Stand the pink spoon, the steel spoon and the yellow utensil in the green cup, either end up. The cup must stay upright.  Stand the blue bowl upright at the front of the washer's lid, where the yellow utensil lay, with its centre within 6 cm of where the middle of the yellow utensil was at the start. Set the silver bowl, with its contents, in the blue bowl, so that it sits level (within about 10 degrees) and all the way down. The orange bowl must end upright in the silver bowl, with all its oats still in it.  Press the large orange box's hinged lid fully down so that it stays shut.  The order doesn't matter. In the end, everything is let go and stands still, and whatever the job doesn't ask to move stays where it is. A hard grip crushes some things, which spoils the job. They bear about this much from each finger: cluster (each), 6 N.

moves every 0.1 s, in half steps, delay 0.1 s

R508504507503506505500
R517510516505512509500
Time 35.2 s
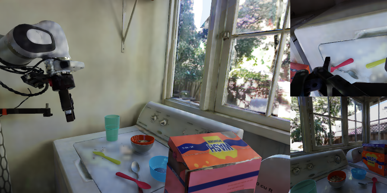C509 R440553392528595484469525592084e354457312

R542524537512528523491
R565538558520544537491
R588560580525558552483
R604580594530568561491
R609600603531574567483
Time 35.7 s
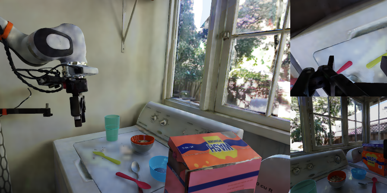C509 R449559399507599491489510599065e369455320

R609614608533578571490
R601624605532578569483
R595628603531576567491
R582618590526566558487
R569606579523558551495
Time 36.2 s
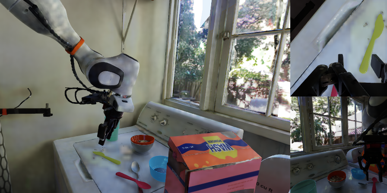C509 R468583415466592520538494592044e408461333

R551576561516544539494
R535550549512532527500
R521520536507520517500
R511500526504512507500
R507490517502508504500
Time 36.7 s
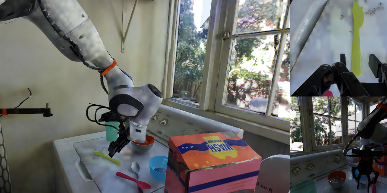C509 R474593420457585531552495585040e424469337

R502488512502506504500
R498490510502506504500
R498492508500506504500
R497492506
R497494504
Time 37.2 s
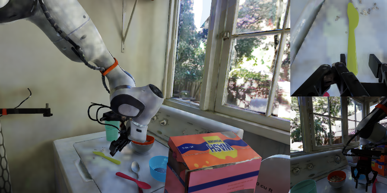C509 R474592422457584533554495584040e424470337

R496496502
R496498500
hold
hold
hold
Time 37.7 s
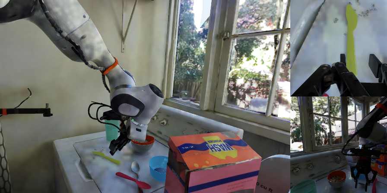C509 R474592422457584533555496584040e424470337

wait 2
R502516499
R502530499
R500546500
R502558499
R505560502
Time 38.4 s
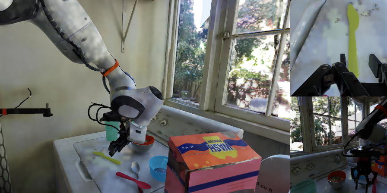C509 R473595422455583532555497583040e426471338

R507556501
R507544501502496495500
R509534500503496494500
R510524502503496494500
R511518499503496494500
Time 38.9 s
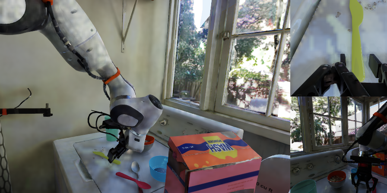C509 R472601422455583532556498583040e428474339

R509514500503496494500
R509512500503496494500
R509512500503496494500
R509512500503496494500
R506512499502496495460
R504510498501496497460
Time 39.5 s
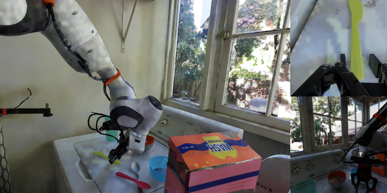C509 R473603422456584533555496583038e429474339

R502506499501498497462
R500502500499500498472
R499502498500500500480
R499502498500500500480
R499502498500500500480
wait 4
R499486498
R499470498
R498436501502490495490
R497400506505480488490
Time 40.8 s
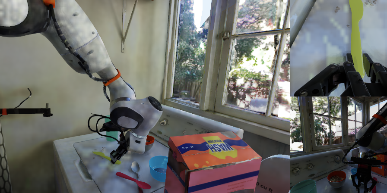C509 R474602422457584533554495584020e427473339

R491372514512458476490
R484360517517440464490
R478360518520426456490
R474368516518420452490
R473376512518418452490
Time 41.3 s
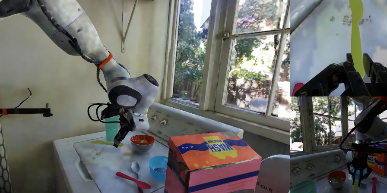C509 R474581429465588532519473595020e418466337

R471384509519418449490
R472388508519418449490
R475390509519418449490
R477394512519420447490
R479396516519420447490
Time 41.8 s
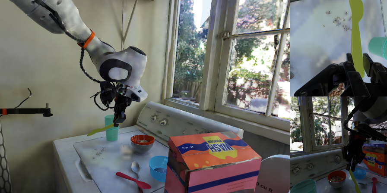C509 R470559437479592533455461580020e405459334

R478402518521420446490
R476404524521420446490
R475408529521420446490
R470412538522420448490
R468420546523422449490
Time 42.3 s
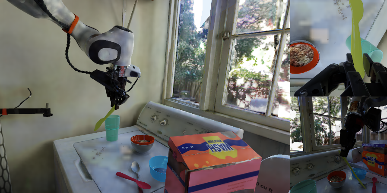C509 R467543445491591540411475539020e396456333

R466428552524424451490
R468444551520434457490
R469458548519442463490
R475472538513458473490
R479482529510470481490
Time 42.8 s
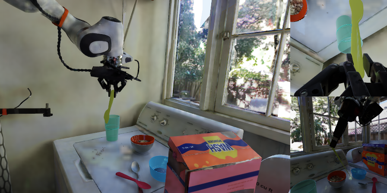C509 R462535455496587548400496500020e392455332

R486488516505482488490
R491492509503490494490
R495492503
R496492502
R496492502
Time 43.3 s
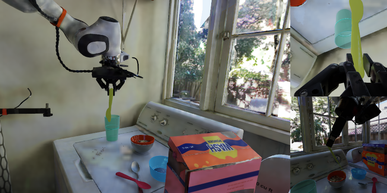C509 R461534456497587549400500494020e391455333

R496492502
R496492502
R497494499
R499494498
R501494497
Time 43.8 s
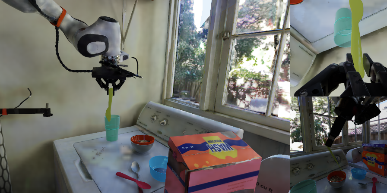C509 R460534457496587550400500493020e391455333

R501496497
R501496497
hold
hold
hold
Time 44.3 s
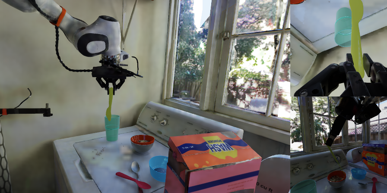C509 R461533457497586550400500494020e391455333

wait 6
R496498514503500501490
R496496527507500501490
R494486566517500502490
R496478604526500502490
R498480637530500502490
R500484654530500502490
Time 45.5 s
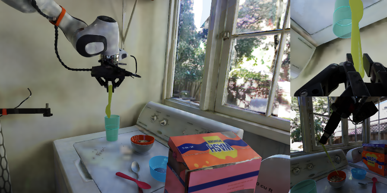C509 R458529468497581559400501494020e395457336

R504500656527500504490
R506512653521500505490
R512552609514502504490
R515588567508502502490
R518616525
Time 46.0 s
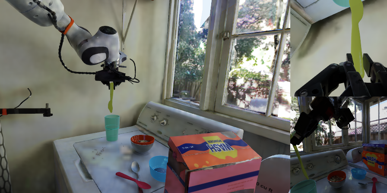C509 R457533486495574567400500493020e404461342

R516626501
R511626487
R508620480
R504604486
R502590492
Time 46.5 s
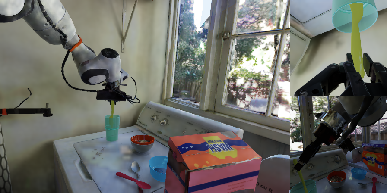C509 R459556483495574567400499493020e412466346

R501570502
R499554507
R500534509
R501520511
R500510509502502499515
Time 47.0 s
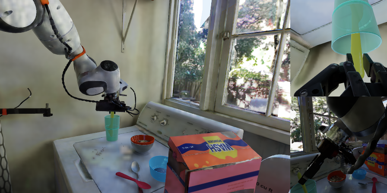C509 R459565482495574567400499493020e417469347

R500506509502502499515
R500506509502502499515
R500506509502502499508
R500508509
R499508507
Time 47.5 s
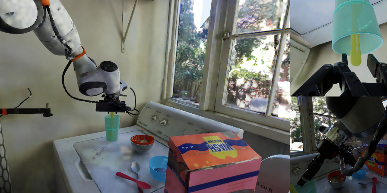C509 R459565483496574568400500494035e417469347

R500506504
R500502504
hold
R502496504
R501496502
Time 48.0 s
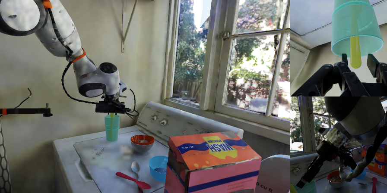C509 R459566483496573568400500494035e418470348

R503496501
hold
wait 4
R501490493
R501480488
R501452472
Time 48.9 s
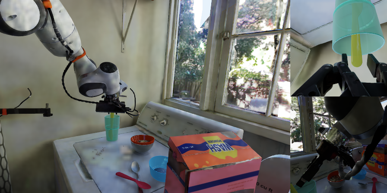C509 R460565483496573568400500494035e416468346

R500426457
R506420422489492497500
R510426391479484491500
R522468353464472478500
R533506327450464470500
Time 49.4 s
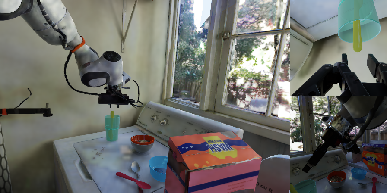C509 R464553472494578562401504485035e410463341

R539540312442460463500
R542556310439458462500
R542566315439458462500
R541570320439456462500
R541576325441456461500
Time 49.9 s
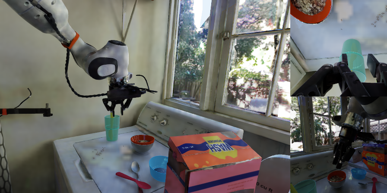C509 R474563441502595530412516456035e404459335

R541580329442456463500
R540586332442456463500
R538588337443456465500
R536590345446458465505
R533592358449460468505
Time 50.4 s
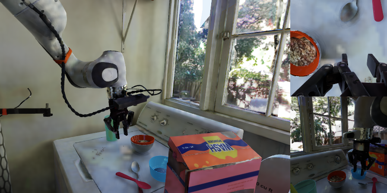C509 R483579413520598498432513428037e405459334

R526584387458468472505
R520578415467474477500
R511562444477482483500
R507548462486486487500
R501530481493492490500
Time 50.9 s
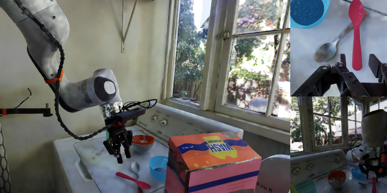C509 R488590398532593483444504417040e408460334

R498516492496496493500
R495508498
R496506500
R495504498
R496506497
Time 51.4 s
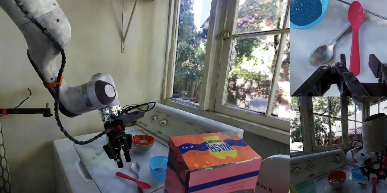C509 R488592397535592482446504416040e409461334

R496506497
R495504498
R496502500
hold
hold
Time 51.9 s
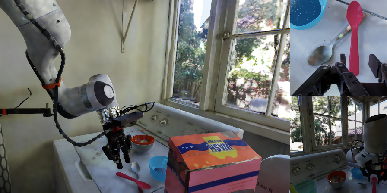C509 R487593397535592482446504416040e409461335

hold
hold
R500514500
R501530497
R499546498501502502500
R499558498
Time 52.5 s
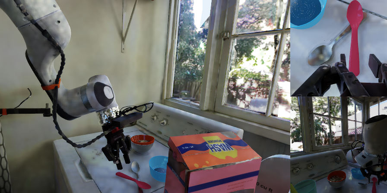C509 R487596396536592482446505416040e411462335

R502556499
R503550501
R505536504
R507524505
R508514507
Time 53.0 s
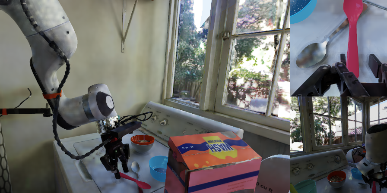C509 R486603395535592482445504416040e414464336

R511508508
R511504508
R511504508
R511504508
R511506508
R508506507500500500460
R507506505500500500460
